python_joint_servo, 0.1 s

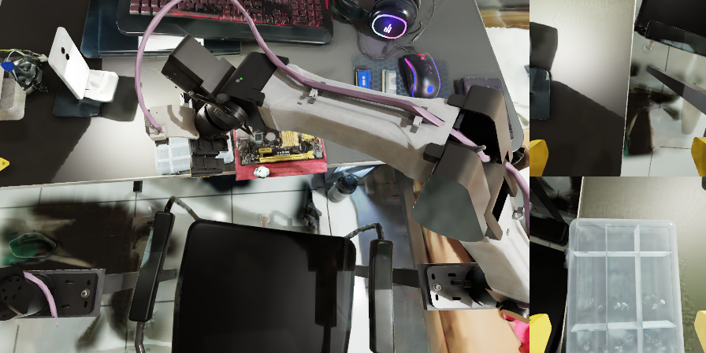R joints 58 143 124 -41 -17 -39, 272 132 57, 0 55 -83, 98 17 11, 93. L joints -2 81 79 -86 11 79, 233 362 200, 2 -19 -98, -99 -15 1, 94. Camera 53 -1 559, 28 -1 -96, -2 -100 1
right.servo_j([1.020, 2.502, 2.167, -0.724, -0.294, -0.675])
right.gripper.move(0.093)
left.servo_j([-0.039, 1.422, 1.384, -1.508, 0.189, 1.383])
left.gripper.move(0.094)

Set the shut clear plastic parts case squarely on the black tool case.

right.servo_j([1.019, 2.514, 2.125, -0.674, -0.292, -0.671])
right.gripper.move(0.094)
